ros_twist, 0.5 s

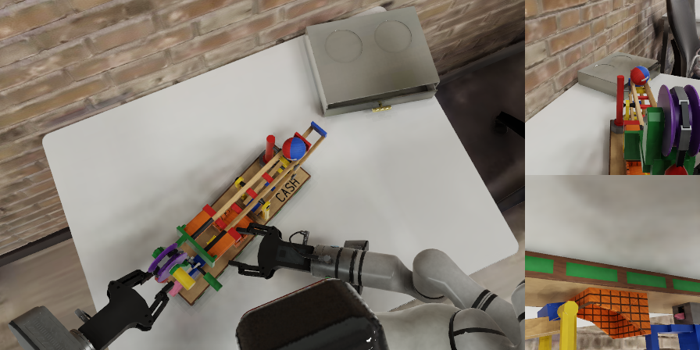R 242 16 94, 54 77 -34, -82 58 1, 53. L 229 156 195, 36 -80 -47, -91 -41 0, 28. Camera 116 27 990, 25 -11 -96, -39 -92 0

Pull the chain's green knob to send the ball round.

right_twist: {linear: {x: -0.081, y: -0.077, z: 0.099}, angular: {x: 0.21, y: 0.41, z: 0.66}}
right_gripper: {position: 0.058}
left_twist: {linear: {x: -0.026, y: 0.057, z: -0.011}, angular: {x: 0.06, y: 0.02, z: 0.00}}
left_gripper: {position: 0.025}
